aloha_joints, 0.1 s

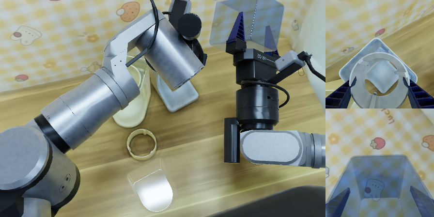R joints -34 -55 64 -113 56 89 55, 496 -307 298, 90 -37 22, -18 -78 -59, 96. L joints -93 16 -68 -60 62 64 51, 522 -132 213, 46 -29 -84, -53 -85 0, 80. Camera 155 24 867, 34 -11 -93, -31 -95 0
[-1.628, 0.279, -1.179, -1.052, 1.084, 1.112, 0.894, 0.77, -0.592, -0.962, 1.108, -1.969, 0.983, 1.553, 0.956, 0.93]

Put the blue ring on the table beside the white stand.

[-1.649, 0.292, -1.162, -1.064, 1.098, 1.132, 0.893, 0.60, -0.592, -0.962, 1.108, -1.969, 0.983, 1.552, 0.956, 0.76]
